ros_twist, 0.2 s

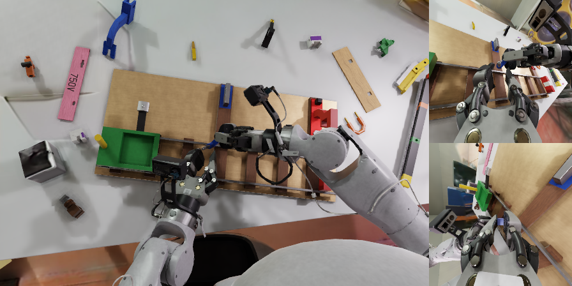R 358 72 90, 23 84 -50, 37 -55 -75, 12. L 312 100 87, 90 -39 -21, -24 -83 50, 22. Camera 155 195 868, 23 -14 -96, -3 -99 14

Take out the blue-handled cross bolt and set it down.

right_twist: {linear: {x: 0.000, y: 0.000, z: 0.000}, angular: {x: 0.00, y: 0.00, z: 0.00}}
right_gripper: {position: 0.000}
left_twist: {linear: {x: -0.035, y: 0.017, z: 0.010}, angular: {x: 0.00, y: 0.00, z: 0.00}}
left_gripper: {position: 0.022}
